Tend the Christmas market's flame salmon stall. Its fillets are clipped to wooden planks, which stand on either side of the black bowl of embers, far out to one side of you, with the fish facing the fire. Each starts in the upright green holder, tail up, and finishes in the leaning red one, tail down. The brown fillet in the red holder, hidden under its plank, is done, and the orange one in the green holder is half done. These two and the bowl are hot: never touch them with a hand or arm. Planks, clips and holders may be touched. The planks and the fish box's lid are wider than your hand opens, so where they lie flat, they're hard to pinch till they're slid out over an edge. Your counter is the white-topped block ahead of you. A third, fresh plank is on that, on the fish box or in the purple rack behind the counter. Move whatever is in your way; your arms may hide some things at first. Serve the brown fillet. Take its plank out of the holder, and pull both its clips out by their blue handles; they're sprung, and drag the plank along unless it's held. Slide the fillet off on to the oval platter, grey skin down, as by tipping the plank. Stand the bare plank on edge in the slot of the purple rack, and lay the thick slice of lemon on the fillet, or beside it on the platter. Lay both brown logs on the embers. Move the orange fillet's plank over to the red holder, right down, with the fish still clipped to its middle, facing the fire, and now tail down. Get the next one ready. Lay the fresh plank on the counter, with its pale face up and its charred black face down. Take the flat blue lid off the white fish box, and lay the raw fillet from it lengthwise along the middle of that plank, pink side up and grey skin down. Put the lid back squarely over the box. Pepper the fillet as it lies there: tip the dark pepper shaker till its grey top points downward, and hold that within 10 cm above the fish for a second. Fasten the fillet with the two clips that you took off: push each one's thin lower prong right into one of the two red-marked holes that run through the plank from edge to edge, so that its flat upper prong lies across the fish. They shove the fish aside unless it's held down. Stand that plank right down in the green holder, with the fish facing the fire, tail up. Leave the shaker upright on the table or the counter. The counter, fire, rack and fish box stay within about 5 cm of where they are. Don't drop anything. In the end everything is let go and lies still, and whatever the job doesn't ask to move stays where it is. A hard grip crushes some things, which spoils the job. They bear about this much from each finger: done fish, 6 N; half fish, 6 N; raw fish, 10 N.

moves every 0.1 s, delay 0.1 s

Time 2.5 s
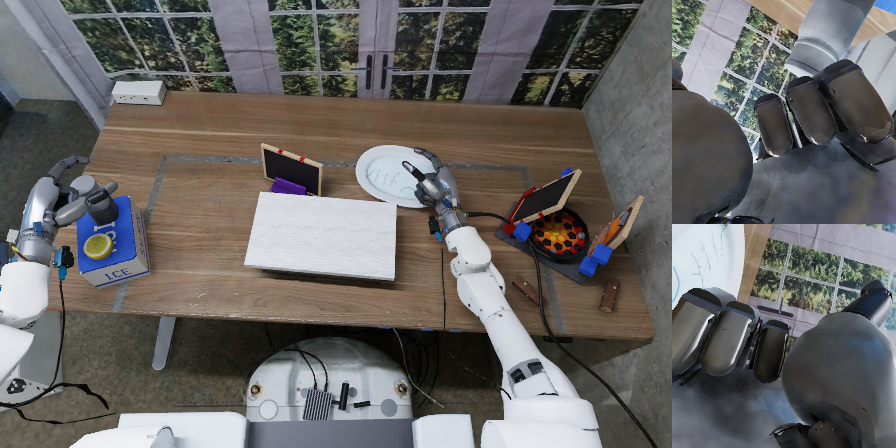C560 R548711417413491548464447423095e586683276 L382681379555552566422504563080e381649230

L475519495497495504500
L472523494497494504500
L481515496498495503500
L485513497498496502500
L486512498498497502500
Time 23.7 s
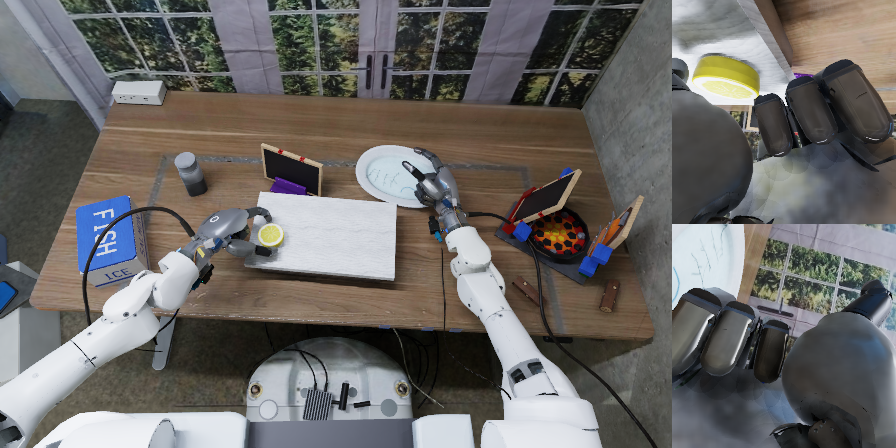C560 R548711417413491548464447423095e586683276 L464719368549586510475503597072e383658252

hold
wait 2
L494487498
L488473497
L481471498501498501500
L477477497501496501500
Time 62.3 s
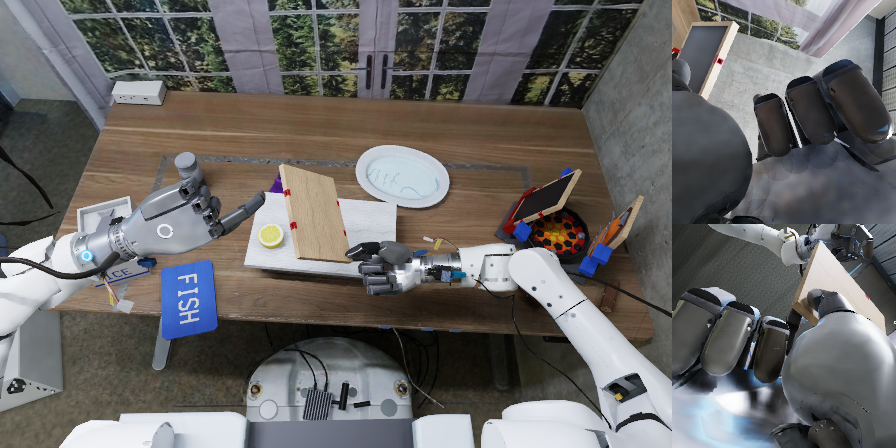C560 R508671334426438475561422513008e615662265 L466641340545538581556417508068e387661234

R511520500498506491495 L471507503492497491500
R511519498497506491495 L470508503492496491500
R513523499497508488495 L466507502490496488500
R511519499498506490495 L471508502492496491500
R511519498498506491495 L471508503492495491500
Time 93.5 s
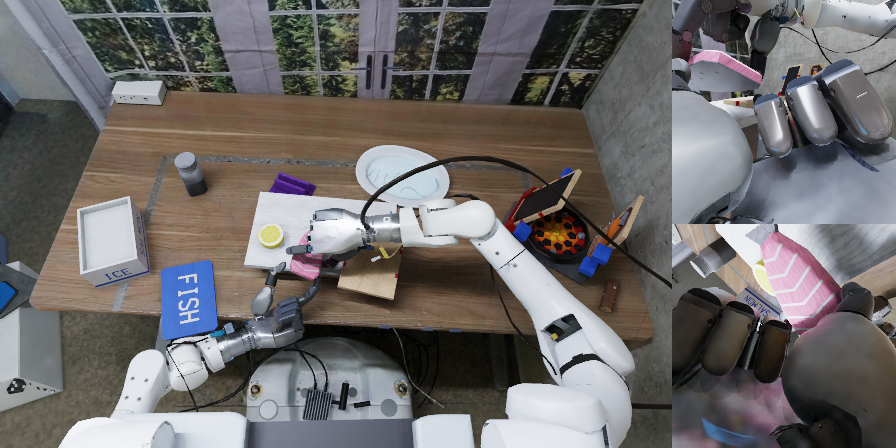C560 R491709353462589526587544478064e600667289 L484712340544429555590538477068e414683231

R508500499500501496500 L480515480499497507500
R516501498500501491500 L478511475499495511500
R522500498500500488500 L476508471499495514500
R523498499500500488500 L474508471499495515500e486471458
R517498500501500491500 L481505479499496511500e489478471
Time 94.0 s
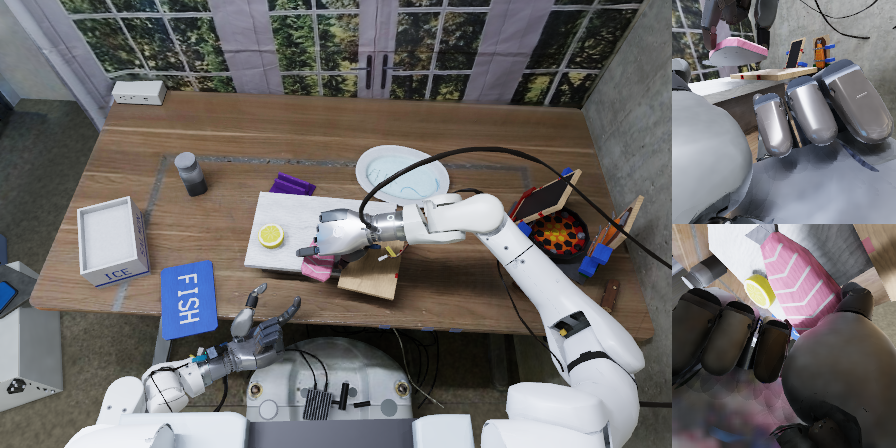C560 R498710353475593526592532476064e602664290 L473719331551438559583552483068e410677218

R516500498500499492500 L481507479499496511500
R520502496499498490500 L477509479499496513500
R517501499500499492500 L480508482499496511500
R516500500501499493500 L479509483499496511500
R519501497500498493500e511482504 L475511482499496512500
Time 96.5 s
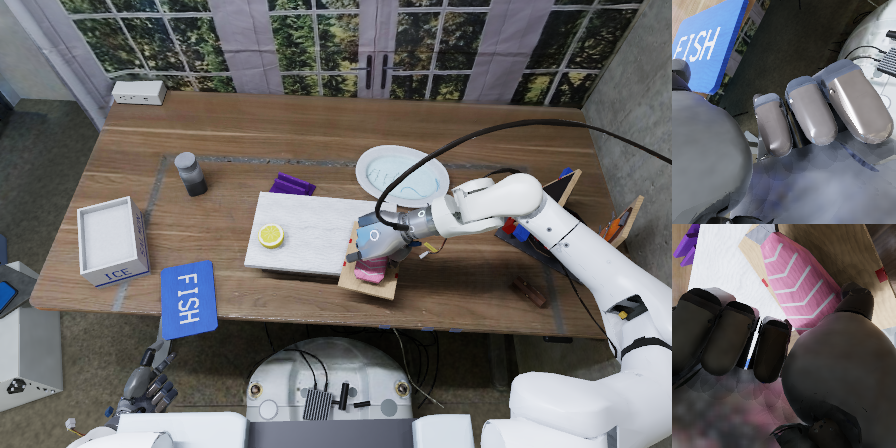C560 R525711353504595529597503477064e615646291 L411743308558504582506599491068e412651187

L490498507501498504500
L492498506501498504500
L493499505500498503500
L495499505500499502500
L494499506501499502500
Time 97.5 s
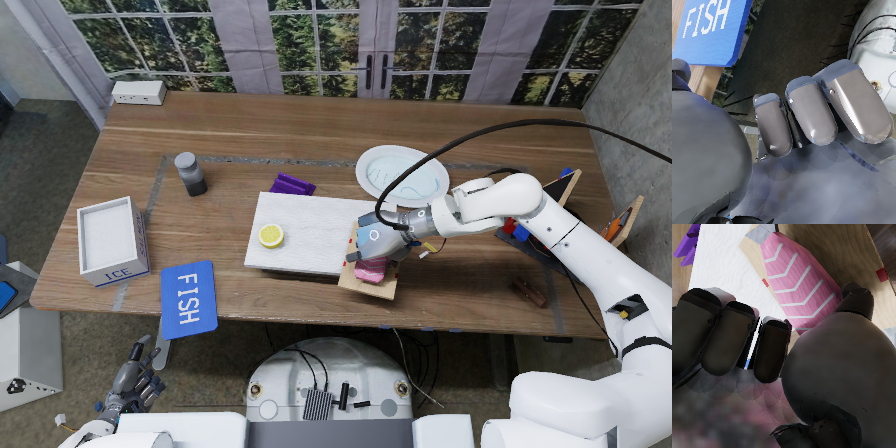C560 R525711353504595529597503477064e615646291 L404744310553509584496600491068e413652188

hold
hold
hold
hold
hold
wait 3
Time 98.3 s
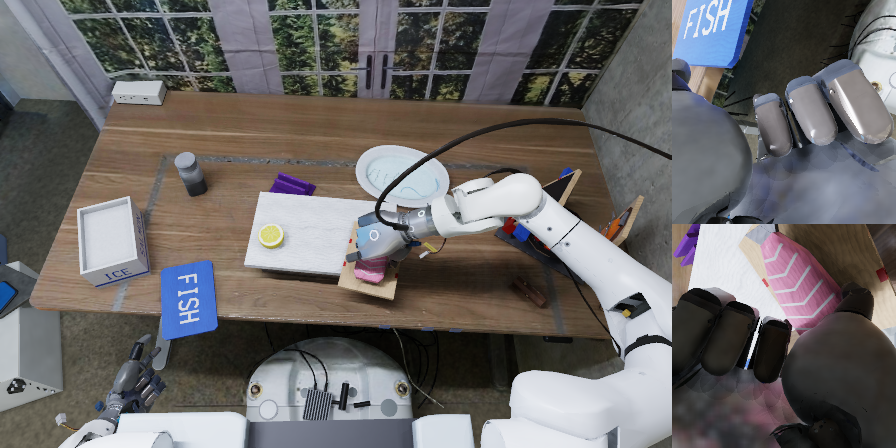C560 R525711353504595529597503477064e615645291 L404743311553509584497600491068e413653188

R501504499501500500500 L504501508500500500467
R501508499502501500500 L508502514500500500467
R501509497 L510500514500500499490
R500507497 L509500512
R500505499 L507501510
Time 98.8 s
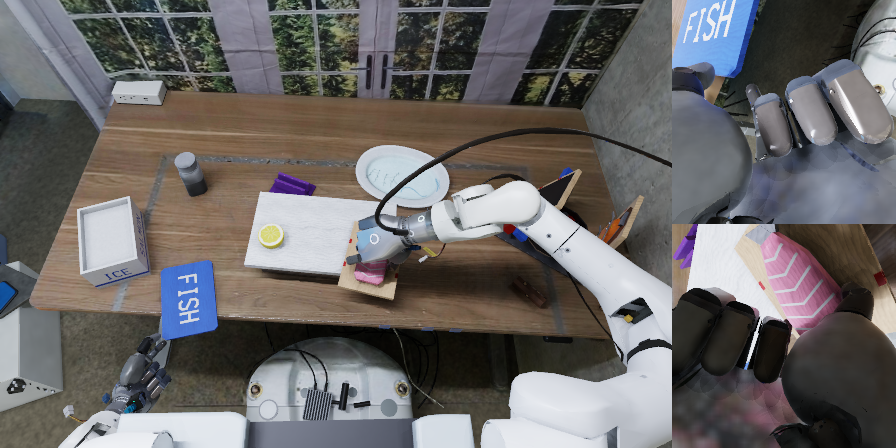C560 R525714353504595531597504476064e616645289 L406744315553510585497600491035e413655190

R500503499 L506500509
R500503499 L506500508
R500503500 L506500507
R500503500 L505500506
R500504500 L503500503
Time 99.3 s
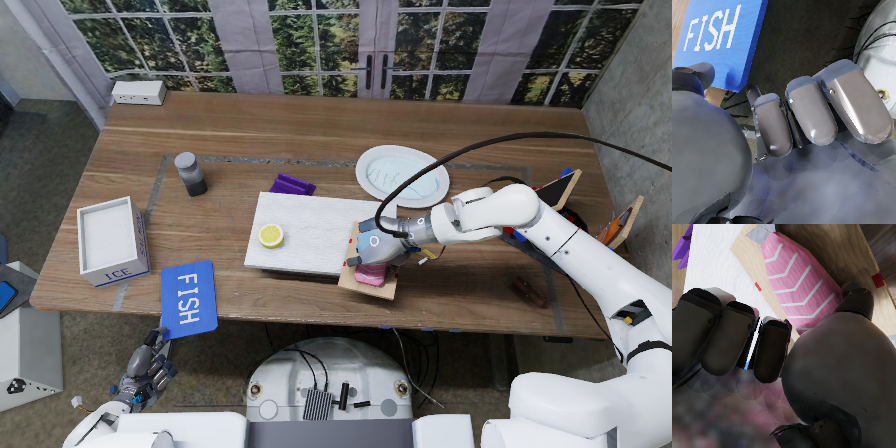C560 R525715352504595531597504476064e616646289 L408744319553509585497600491035e414658192

R500506499
R500505499
R499503499
hold
hold
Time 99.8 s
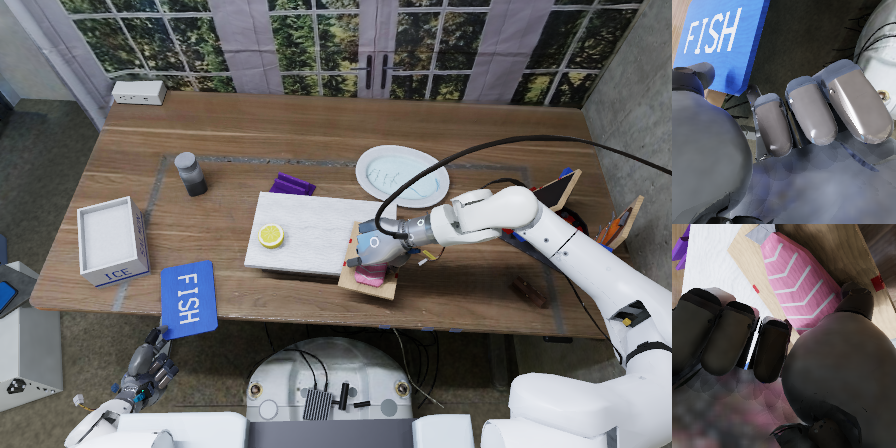C560 R525716352504595532597504476064e616646289 L409744319553509584497600491035e413658192

hold
hold
R500502499 L500501500500501500464
R500503499 L500500500500501500464
R500502500 L499501500500500501495
hold
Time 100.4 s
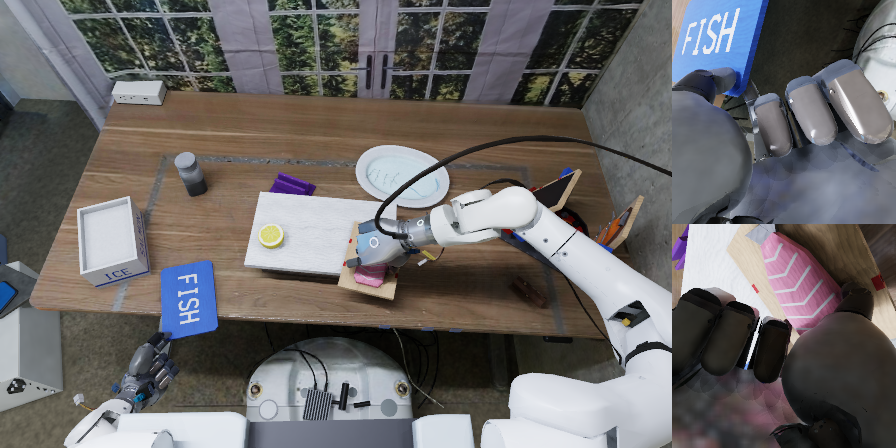C560 R525716352504595531597504476064e616646289 L409744319554509584497600491004e413658192

R501502500
R501502500
R501502499
R501502499
R501502499
R501502499
R501502499
R501502499
R501502499
R501502499
R501502499501500500509 L501485503
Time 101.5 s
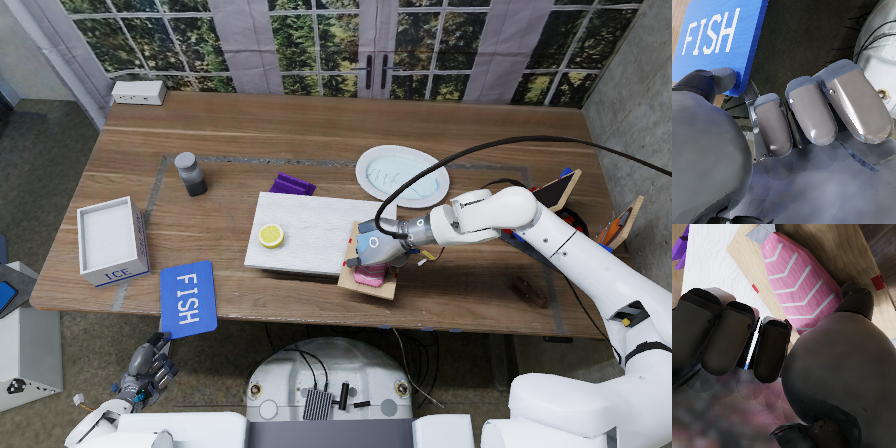C560 R525716352504595531597504476064e616646289 L409745319553510584496600491004e413658192

R501502499501500500509 L502470506501500501498
R502502499 L501472505
R503487498 L502473510502500505498
R503472498 L503469517503500507498
R510466504503501500500 L500462521504499506498
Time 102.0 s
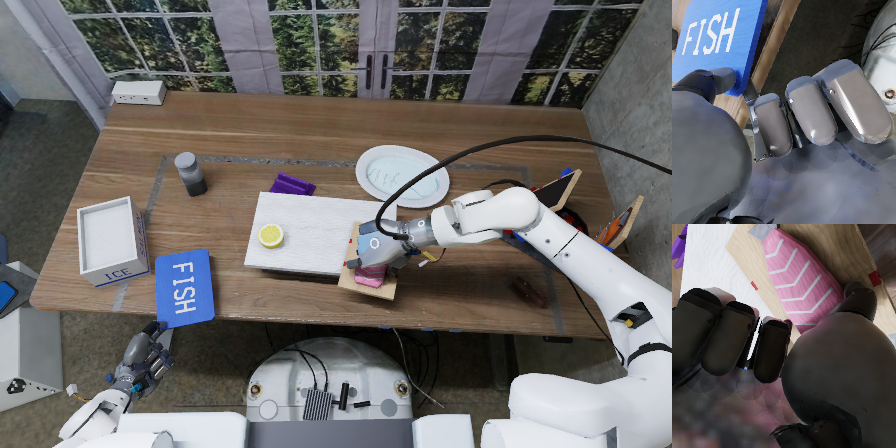C560 R525714351504595530597504476069e617645288 L409733323552511585492599493004e413656191

R519470508505502500500 L494463519503498505498
R529480507506503500500 L487469515502498503498
R533487505507504501500 L483475511
R531493503506504500500e513483471 L482481508501499502498
R531493501506503499500e510482472 L479485508500498501498
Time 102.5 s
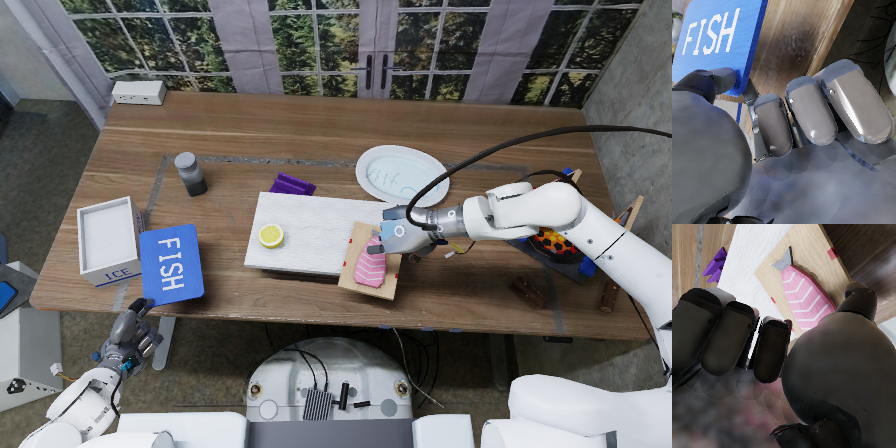C560 R537703354505592539596507472069e623634280 L405719330549511587487599495004e411656192

R532492501506503500500 L478489507
R536492503506504500500 L473490508500498500498
R523497500504503499500 L481494505
R524496500504503500500 L479496506499499500498
R531493502506504501500e500525469 L474498507498499498498
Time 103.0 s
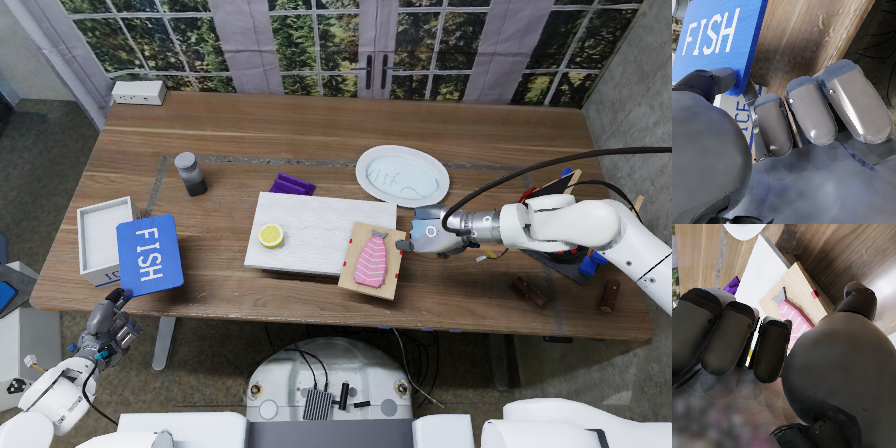C560 R551700356507588547594509468069e627628267 L395714333546510588488599495004e407655195

R537492503507505501500e497543466 L466497510499498499498
R523494502504504502500 L477497507
R521491505506504502500 L477499508500499499498
R529490506508504501500e494527476 L473502511499499497498
R535491504508505501500e493525473 L464502513499498498498
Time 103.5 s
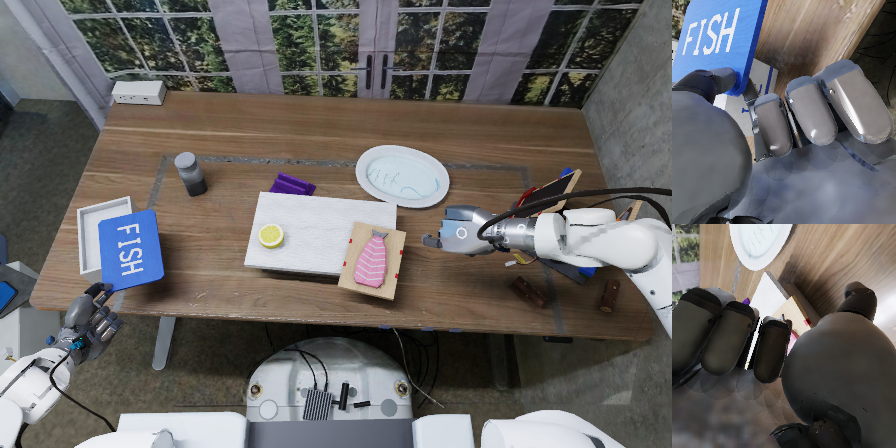C560 R566698357510583555592513463069e626640255 L383714336545510589493599492004e401656200

R521491504506504501500 L477499510
R522492503506504501500 L478501510499500499498
R528492504508504501500 L474504513499500497498
R536492505510506501500 L464504517499499498498
R522494503506504501500 L478502511
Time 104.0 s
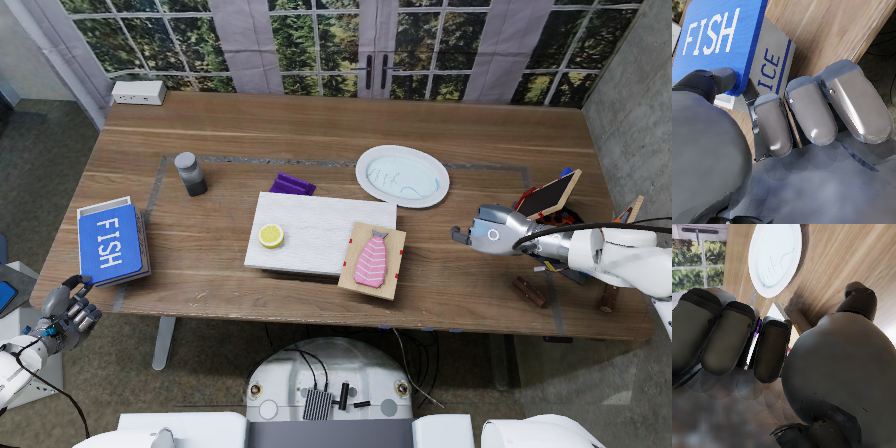C560 R580695360513576564589519458069e623649244 L370716341544510589497599490004e395656208

R521495502506504500500 L492499505
R529492505509505500500
R535493504510507501500
R536494504511507501500
R537495504512508501500
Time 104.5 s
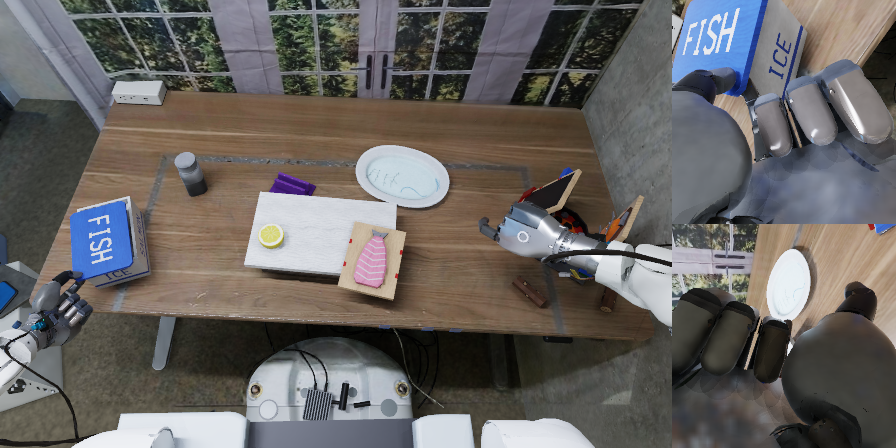C560 R594692362519565573585527454069e620653234 L366717343543510590497599490004e392656212

R535495504511507501500
R531497504511507501500e490508484
R528498505511507501500
R523502503509506501500
R515502502506504501500
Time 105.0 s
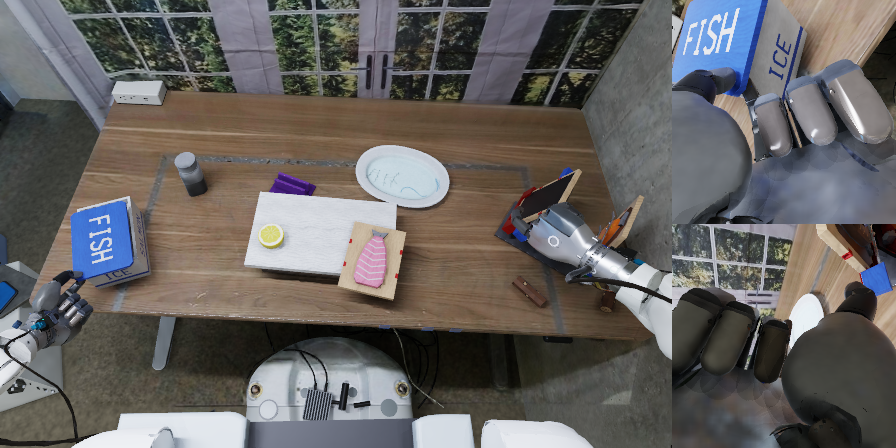C560 R611691365528550582578538450069e614658226 L366717343544510589497599490004e392656212

R511502504505503501500
R510500506506503500500
R508501505506503500500
R505501504505502501500
R505501503504502501500
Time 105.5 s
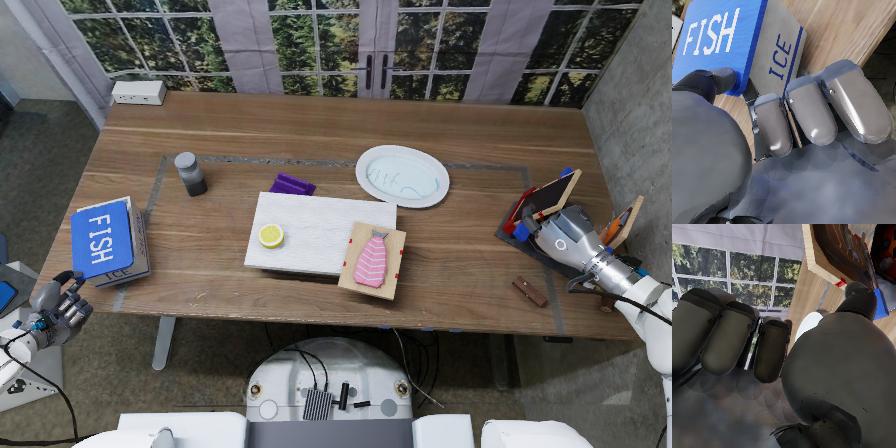C560 R617692367533542584575543449069e610663224 L366717343544510589497599490004e392655212

R506501504504502500500
R506500504504502500500
R504500504504502501500
R502499502
hold
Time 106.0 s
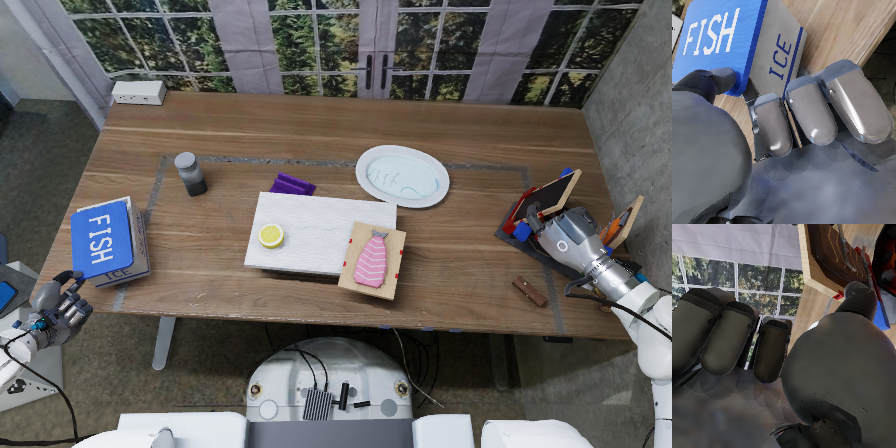C560 R620693368536537585572546449069e608666224 L366717343544510589497599490004e392655212

R500497501
R500497501
R500497501
R500498501
hold
hold
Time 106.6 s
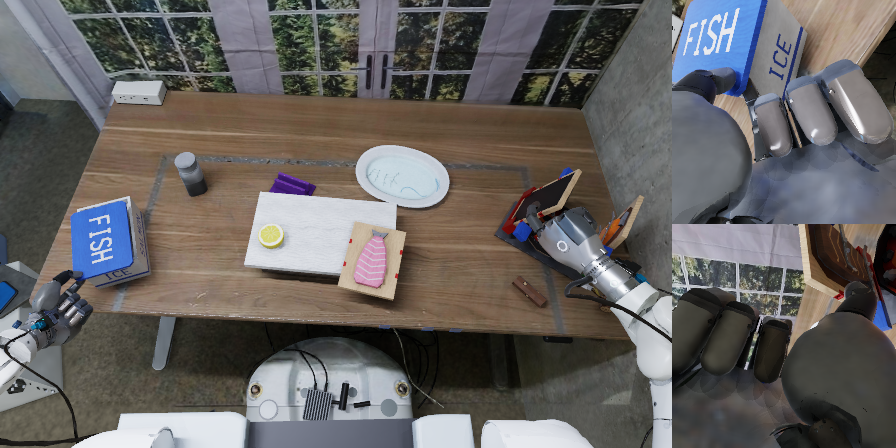C560 R619693369536537586572547449069e608666224 L366717343544510589497599490004e392656212

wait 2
L500505500
L500508500
L501509499501501500498
L501508499
L500509499
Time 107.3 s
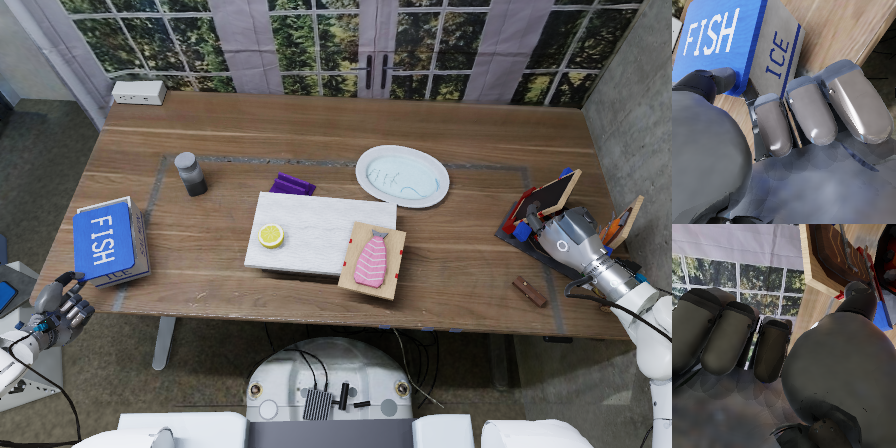C560 R619693369536537586572547449069e608666224 L366719344545509589497600491004e392656212

L500510499
L500508499
L500504499
hold
hold
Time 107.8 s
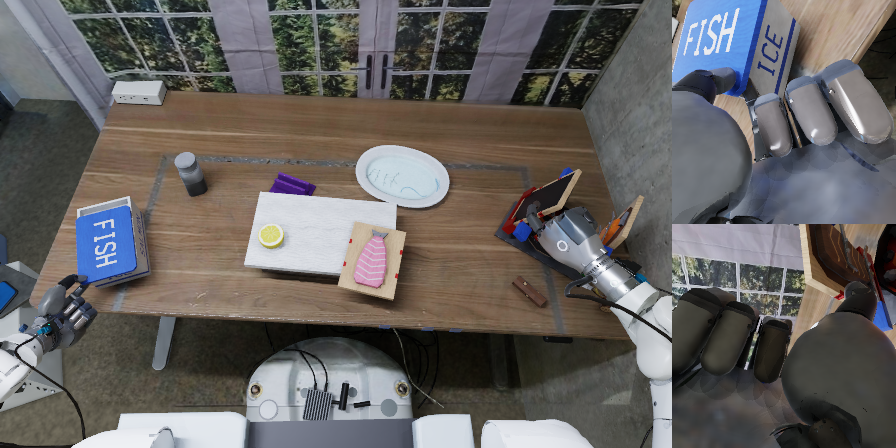C560 R619693369536537586572547449069e608666224 L366722343545509589497600491004e393657212

hold
L500501500500500499534
L500501500500500499534
L501501499500501500520
hold
hold
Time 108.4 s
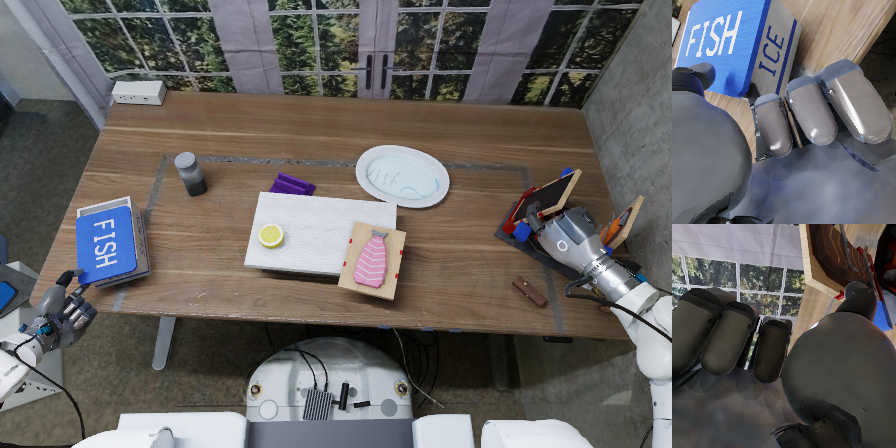C560 R619693369536537586572547449069e608666224 L366721344545508589497600492033e393657212

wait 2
L494500488
L488499478
L490501477497500502500
L497503482496502503500
L511504492494505504500
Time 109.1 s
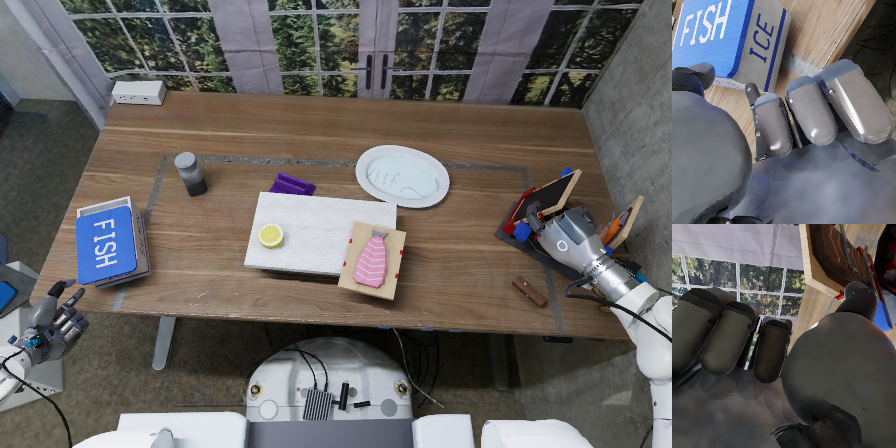C560 R619693369536537586572547449069e608666224 L364722337546511588496599490033e392654209

L518506498492507505500
L525506503492509506500
L526508504492509507500
L524508505492508506500
L521506506493507505500
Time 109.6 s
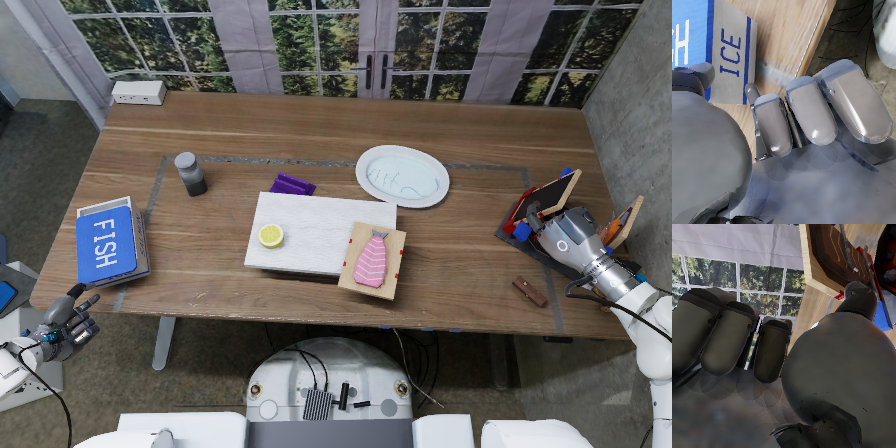C560 R619693369536537586572547449069e608666224 L372726336554528579484596477033e389651212

L516503509495506504500
L512502511497505503500
L506500513498503502500
L501500514
L497499514
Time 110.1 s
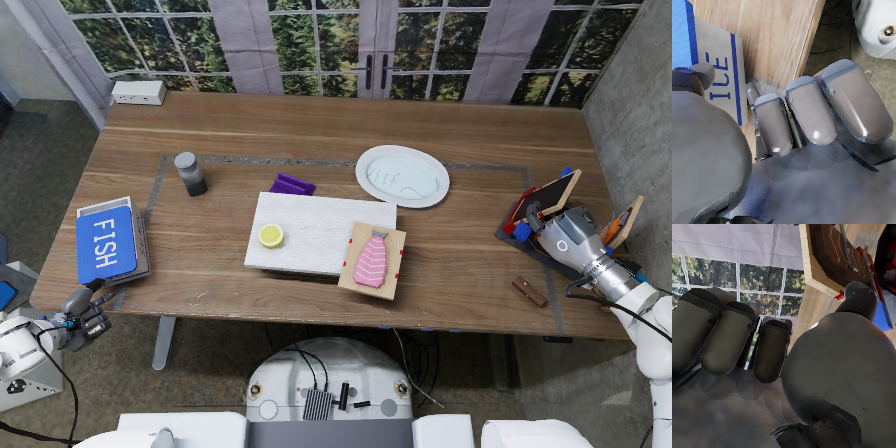C560 R619693369536537586572547449069e608666224 L378728340558537572477593470033e385650218

L497499512
L497498510
L497498509
L497498509
L498498510
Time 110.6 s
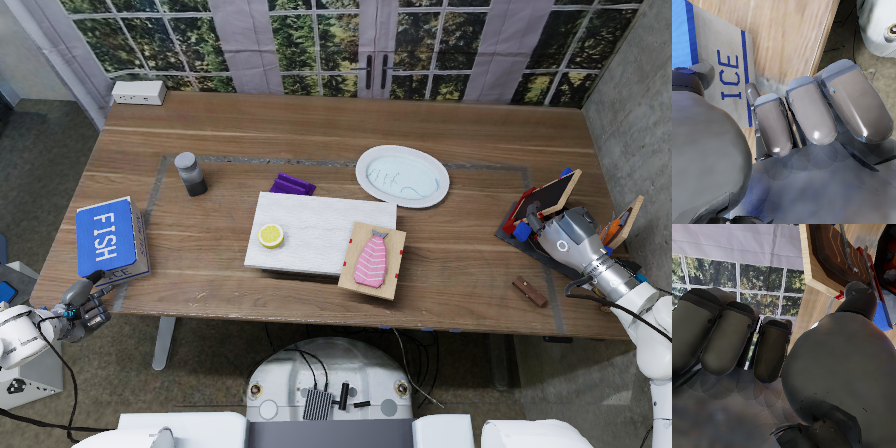C560 R619693369536537586572547449069e608666224 L377728344558538572477593470033e384650222

L498498508
L499498505
L500499503
L500499502
L499499502
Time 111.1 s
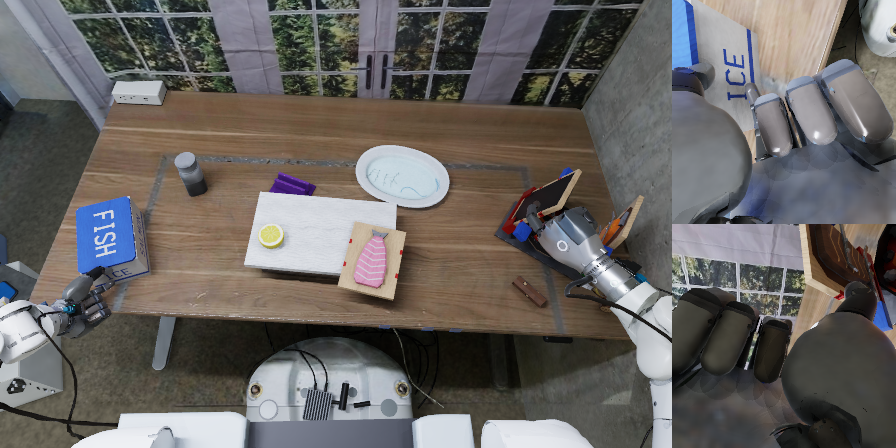C560 R619693369536537586572547449069e608666224 L376728346558537572477593470033e383650224

L499498502
L500498502
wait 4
L506491486501501502540
L513481472502501503540
L517480472504503507523
L519481481506506511509
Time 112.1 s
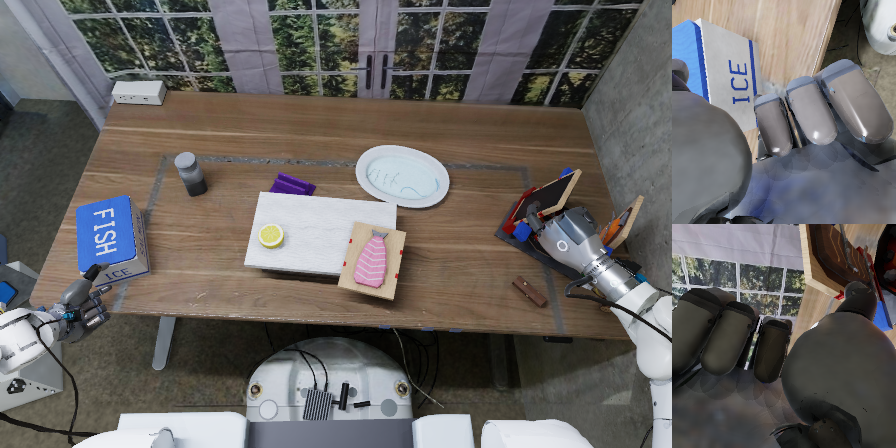C560 R619693369536537586572547449069e608666224 L379722341558538572472592474072e386649217

L524479491508507513500
L527478495509507513500
L529477500509507513500
L531478505508507513500
L529481513507507512500
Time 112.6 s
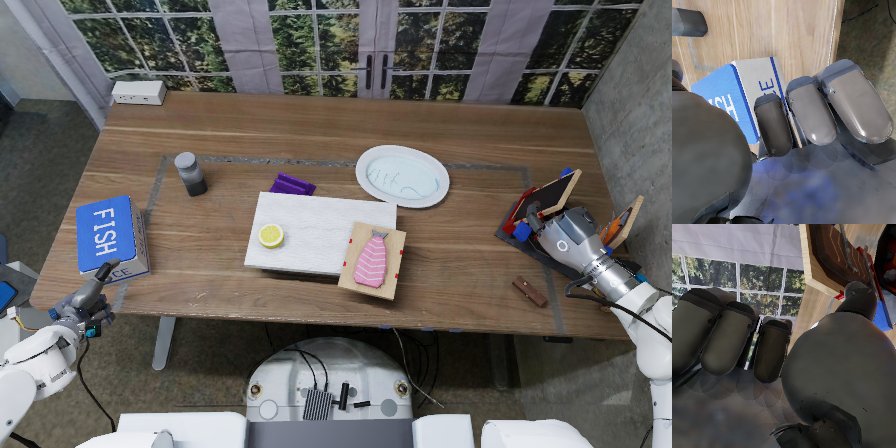C560 R619693369536537586572547449069e608666224 L389710340556542572447584492078e391648206

L527485519506507511500
L519490515504505508500
L517492521504505507500
L514494528504505509500
L514494529504505509500
